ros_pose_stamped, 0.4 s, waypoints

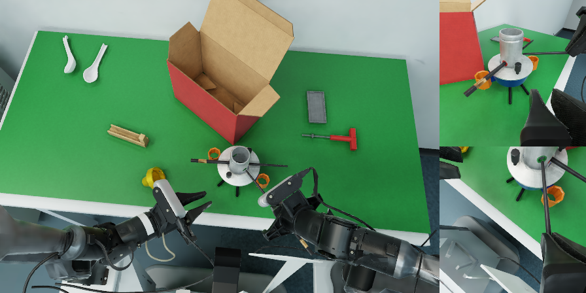R 128 -123 124, 37 31 -87, 64 -77 0, 5. L 135 45 126, 53 -77 -35, -83 -56 0, 20. Camera -30 1 861, 38 2 -93, 7 -100 0
right_pose: {position: {x: 0.1276, y: -0.1232, z: 0.1236}, orientation: {x: -0.910, y: -0.330, z: -0.237, w: 0.086}}
right_gripper: {position: 0.0054}
left_pose: {position: {x: 0.1351, y: 0.0451, z: 0.1258}, orientation: {x: 0.726, y: -0.382, z: 0.505, w: 0.268}}
left_gripper: {position: 0.0198}

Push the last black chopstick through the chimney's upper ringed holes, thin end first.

right_pose: {position: {x: 0.1276, y: -0.1264, z: 0.1211}, orientation: {x: -0.913, y: -0.329, z: -0.228, w: 0.076}}
right_gripper: {position: 0.0000}
left_pose: {position: {x: 0.1350, y: 0.0450, z: 0.1259}, orientation: {x: 0.725, y: -0.383, z: 0.506, w: 0.268}}
left_gripper: {position: 0.0195}
